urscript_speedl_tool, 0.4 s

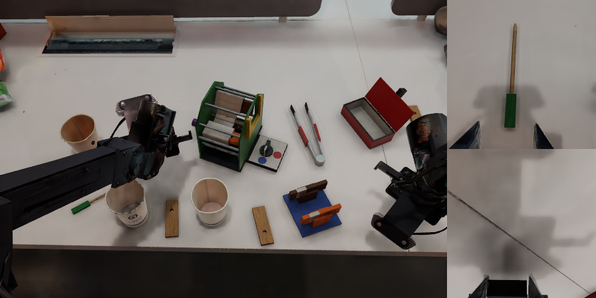R 334 661 327, 17 96 24, -71 -5 70, 25. L -179 645 469, -18 70 69, 97 -1 26, 37. Camera 711, -3 82 57, 100 4 0

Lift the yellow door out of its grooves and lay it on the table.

speedl(in_tool([-0.001, -0.020, 0.017, 0.04, -0.07, -0.08]), a=5) # right
rq_move(255) # right
speedl(in_tool([0.000, 0.000, 0.000, 0.00, 0.00, 0.00]), a=5) # left
rq_move(144) # left
